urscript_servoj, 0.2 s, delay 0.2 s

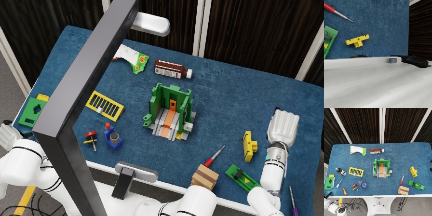R joints -8 -60 55 -117 -64 40 -35, 426 -386 280, 45 30 -84, 88 0 47, 38, tips -14 74 140, -26 128 140, -27 81 80, -45 84 77, -63 89 72. L joints 7 -110 -32 -86 43 97 23, 242 510 43, 75 3 -66, 12 97 19, 83, tips 12 55 144, 24 152 142, 30 85 81, 49 88 78, 67 93 74. Camera -295 -242 1502, 47 16 -87, 31 -95 0
servoj([-0.1464, -1.0551, 0.9548, -2.0350, -1.1157, 0.7030, -0.6065]) # right
rq_move(162) # right
set_thumb([-0.014, 0.074, 0.140]) # right
set_index([-0.026, 0.128, 0.140]) # right
set_middle([-0.027, 0.081, 0.080]) # right
set_ring([-0.045, 0.084, 0.077]) # right
set_little([-0.063, 0.089, 0.072]) # right
servoj([0.1227, -1.9279, -0.5584, -1.4990, 0.7432, 1.6996, 0.4079]) # left
rq_move(49) # left
set_thumb([0.012, 0.055, 0.144]) # left
set_index([0.024, 0.152, 0.142]) # left
set_middle([0.030, 0.085, 0.081]) # left
set_ring([0.049, 0.088, 0.078]) # left
set_little([0.067, 0.093, 0.074]) # left

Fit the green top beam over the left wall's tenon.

servoj([-0.1474, -1.0569, 0.9566, -2.0333, -1.1157, 0.7016, -0.6065]) # right
rq_move(144) # right
set_thumb([-0.014, 0.075, 0.140]) # right
set_index([-0.026, 0.127, 0.140]) # right
servoj([0.0527, -1.9800, -0.6009, -1.3707, 0.7176, 1.6457, 0.3867]) # left
rq_move(34) # left
set_index([0.024, 0.151, 0.142]) # left
